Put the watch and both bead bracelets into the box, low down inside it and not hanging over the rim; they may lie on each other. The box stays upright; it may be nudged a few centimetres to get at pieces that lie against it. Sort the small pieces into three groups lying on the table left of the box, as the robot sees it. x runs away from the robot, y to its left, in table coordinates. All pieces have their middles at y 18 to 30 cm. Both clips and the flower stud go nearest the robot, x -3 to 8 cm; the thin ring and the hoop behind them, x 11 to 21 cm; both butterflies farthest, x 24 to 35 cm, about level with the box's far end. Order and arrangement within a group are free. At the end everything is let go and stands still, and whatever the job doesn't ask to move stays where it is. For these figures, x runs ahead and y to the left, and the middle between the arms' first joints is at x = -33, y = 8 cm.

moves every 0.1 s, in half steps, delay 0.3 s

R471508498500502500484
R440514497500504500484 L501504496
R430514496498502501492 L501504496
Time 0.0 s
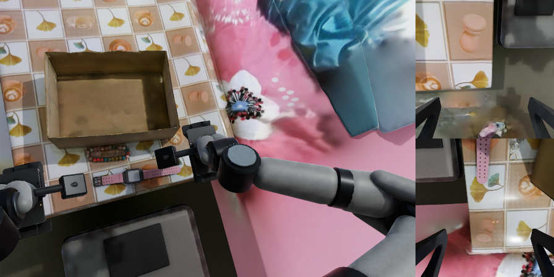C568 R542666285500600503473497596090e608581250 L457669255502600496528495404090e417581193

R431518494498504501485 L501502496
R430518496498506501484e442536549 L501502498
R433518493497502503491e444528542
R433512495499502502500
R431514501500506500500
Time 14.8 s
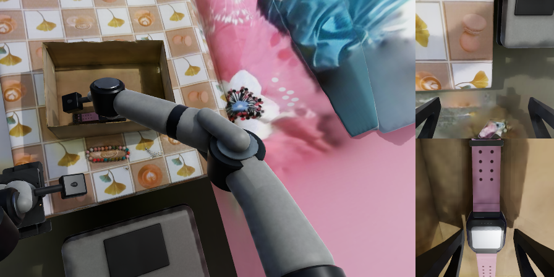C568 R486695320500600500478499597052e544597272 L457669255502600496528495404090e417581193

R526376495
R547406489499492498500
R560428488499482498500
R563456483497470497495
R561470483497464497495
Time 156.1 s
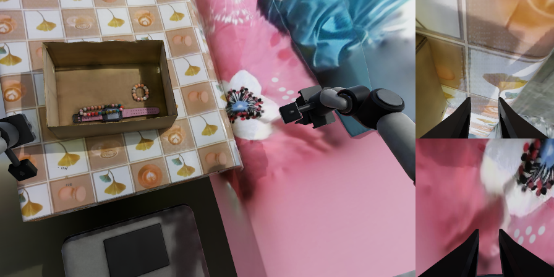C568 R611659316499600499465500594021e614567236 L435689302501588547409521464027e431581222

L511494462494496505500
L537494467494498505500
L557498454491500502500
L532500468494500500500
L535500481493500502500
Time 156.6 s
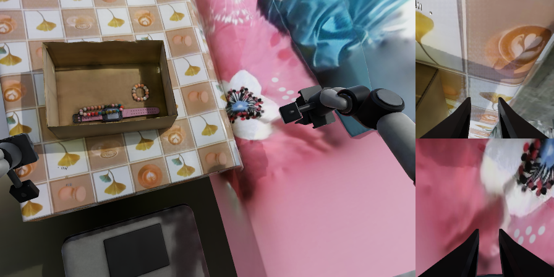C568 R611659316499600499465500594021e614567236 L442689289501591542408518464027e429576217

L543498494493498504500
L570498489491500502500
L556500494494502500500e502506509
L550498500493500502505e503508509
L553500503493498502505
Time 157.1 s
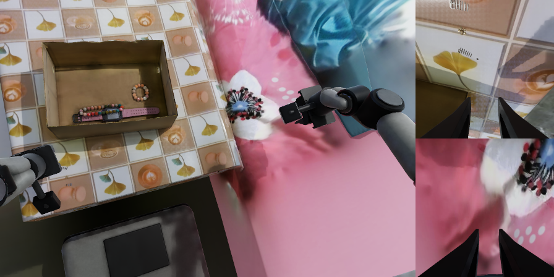C568 R611659316499600499465500594021e614567236 L456690283502593536408515465027e430574218

L571506492489502501500
L561506493492502500500
L554500499494500500500
L559502499493500502500
L576502497491502502500
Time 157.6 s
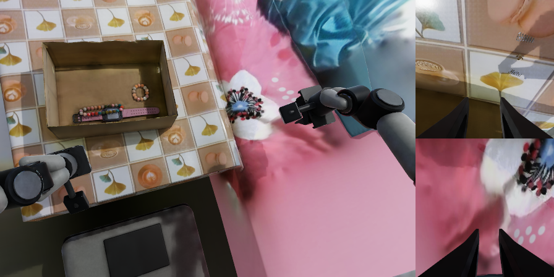C568 R611659316499600499465500594021e614567236 L471689284502595531407513467032e433576222

L563502498492502500500
L555502497492500500500
L559504497491500502500
L573502499491502502500
L557502498493500502500
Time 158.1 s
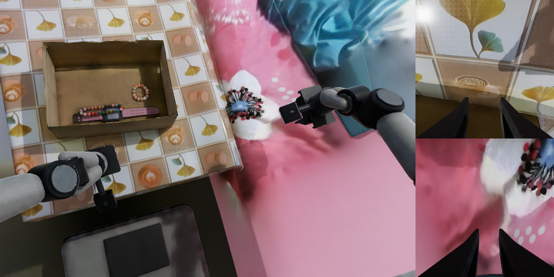C568 R611659316499600499465500594021e614567236 L485689284501597526406510467032e437578229

L553502497493500502500
L557504496491500502500
L573502501491500502500
L554502501493500502500
L551504498493500502500
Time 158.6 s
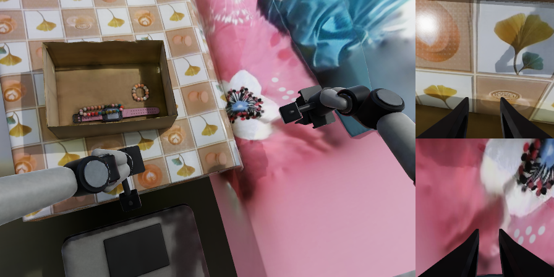C568 R611659316499600499465500594021e614567236 L501689283501598520406508468032e443582235

L557504498491500502500
L573504501489500501500
L557502498492502500500
L553504497493502502500
L557504496491500503500
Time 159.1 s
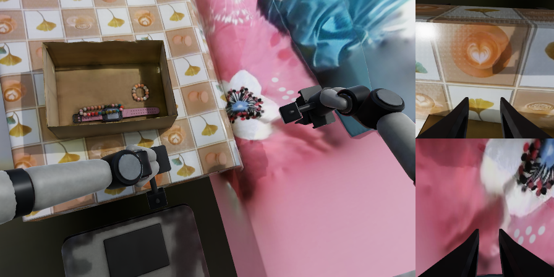C568 R611659316499600499465500594021e614567236 L517689284501599515405506469032e451586241

L576502497489500501500
L560500495492502500500
L552504494491502502500
L557504496491500503500
L573500499491500502500
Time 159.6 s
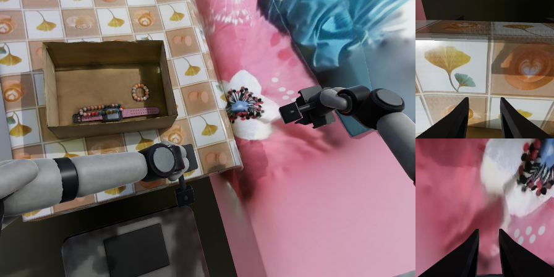C568 R611659316499600499465500594021e614567236 L533688284502600510404505471032e461592246

L561498491492502500500
L556502494491502502500
L559506499493500502500
L570504498494500500500e555534506
L562500489494502500500
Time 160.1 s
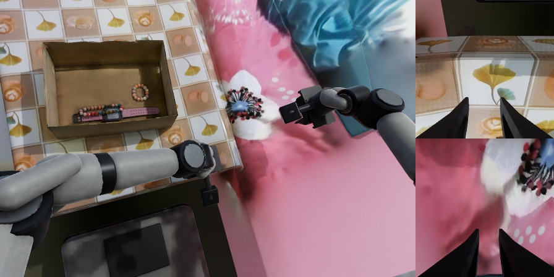C568 R611659316499600499465500594021e614567236 L546689284500600504404502472032e472597249

L543510494
L530516498
L525518499
L522516496
L516514496
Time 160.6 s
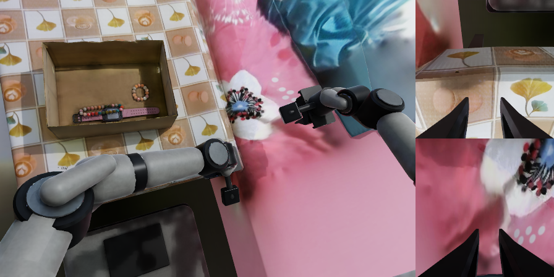C568 R611659316499600499465500594021e614567236 L559690284501600501404501471032e482602250

L509512497
L507510496
L505508497
L502510499
L501510498
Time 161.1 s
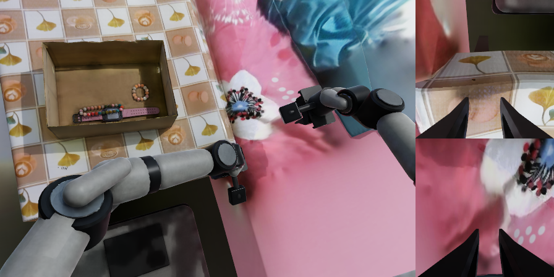C568 R611659316499600499465500594021e614567236 L564692283501600501404502471032e487605250

L503510497
L501508498
L499506498
L494506498e496510499
L492506498e496510499
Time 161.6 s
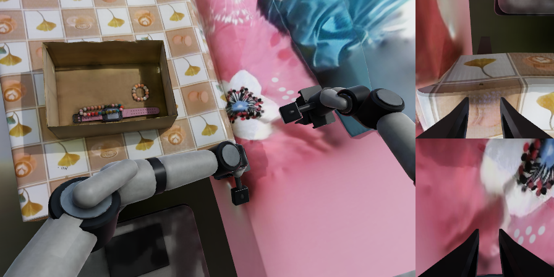C568 R611659316499600499465500594021e614567236 L567693283502600500404502471032e489606250

L494504498
L494502498
L494502500
L494502500
L496502501
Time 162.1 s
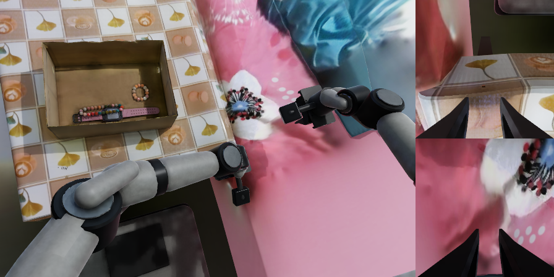C568 R611659316499600499465500594021e614567236 L567694283501600501404501472032e490607249

hold
hold
hold
L504506499
L508512500
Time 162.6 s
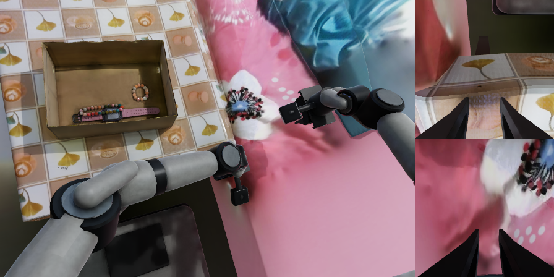C568 R611659316499600499465500594021e614567236 L566694283500600500404500472032e490607249

L507514504
L510510503
L508510500
L504512499
L504512501e499518496
L504512501e499518496
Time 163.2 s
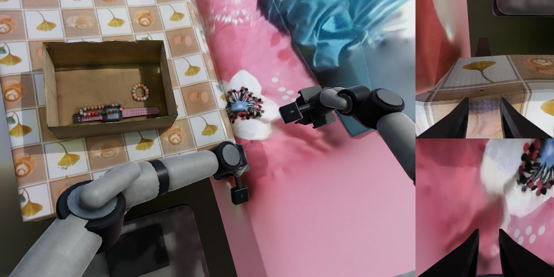C568 R611659316499600499465500594021e614567236 L567697283499600499404499471032e491609249

L502506499
L498504499
L498504501
L497504503
L497502503
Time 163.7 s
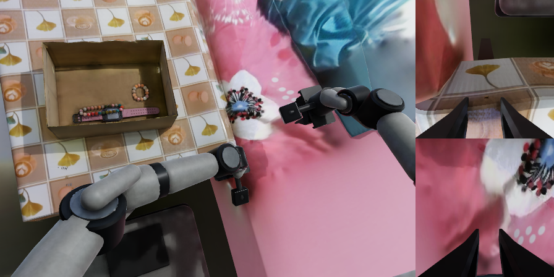C568 R611659316499600499465500594021e614567236 L568698283501600500404500472032e492611248

L497502503
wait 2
L499500504
L496504505
L499508504
L502510501
L504506499
L505506497
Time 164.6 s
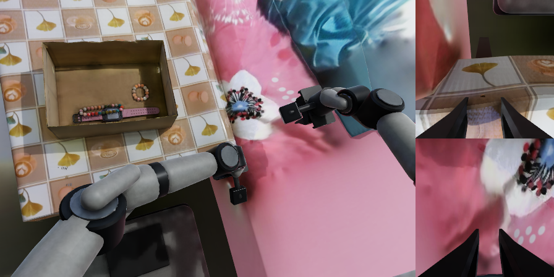C568 R611659316499600499465500594021e614567236 L566699284499600500404499471032e492611248

L507510496e503510497
L505510497
L509512497e503510497
L507508496
L506502493
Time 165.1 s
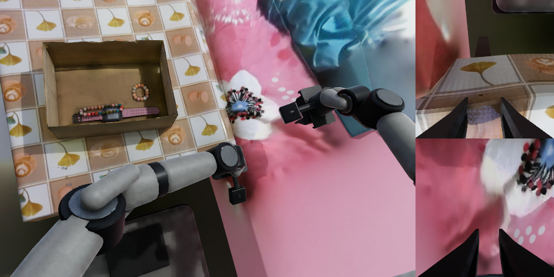C568 R611659316499600499465500594021e614567236 L566699284499600500404499472032e491611248

L506502493
L506500493501500496496
L504500495501500498495
L503500497
hold
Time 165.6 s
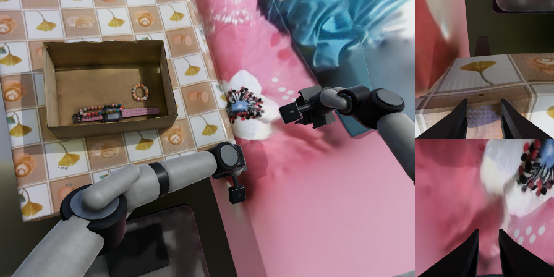C568 R611659316499600499465500594021e614567236 L566699284499600500404499472030e492611248

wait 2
L502510499
L502512499
L499512498
L499508498
L499508498
L495500496501500498496
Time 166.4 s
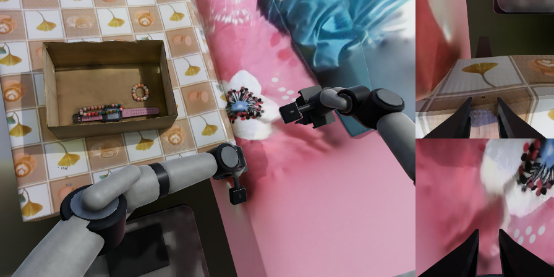C568 R611659316499600499465500594021e614567236 L567699284499600500404499472025e491612248

L497496495
L494498498
hold
hold
hold
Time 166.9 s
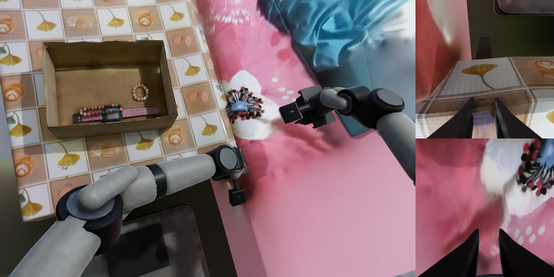C568 R611659316499600499465500594021e614567236 L567699283500600501404500472021e490612248

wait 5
L500504500500500500495
L502504501500500500495
L502502501500500500495
hold
hold
hold
hold
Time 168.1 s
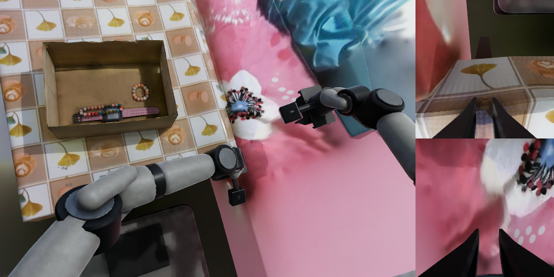C568 R611659316499600499465500594021e614567236 L566699283500600501404501472015e490612248

hold
L499504502
L498502501
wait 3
L500498500500500500495
L500498500500500500495
L500498500500500500495
L501498498500500500506
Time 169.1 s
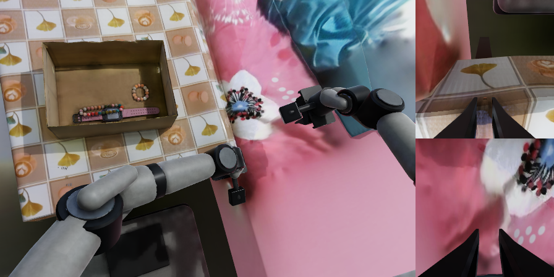C568 R611659316499600499465500594021e614567236 L566699283500600501404500472014e490612248

hold
L501502498
L501506498
L500506500
L500506500
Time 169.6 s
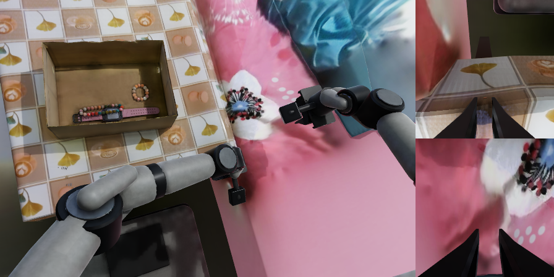C568 R611659316499600499465500594021e614567236 L566699284500600501404500472014e490612248

L500506500
L501506498
L501502498
L500500500
L501498498
L500500500
L500500500
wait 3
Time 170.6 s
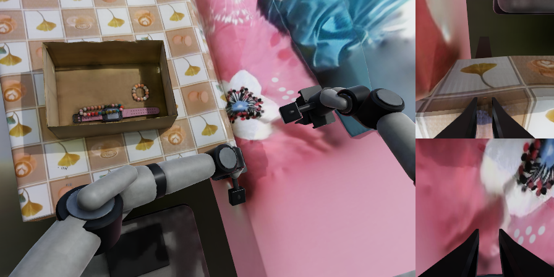C568 R611659316499600499465500594021e614567236 L566699283500600501404500472014e490612248

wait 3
L500496500
L499492502
L495486511
L487480521
L463474527500496500500
L441476524499494502500
L428484518499494504500
L432490511499494504500
L447492503498494501500
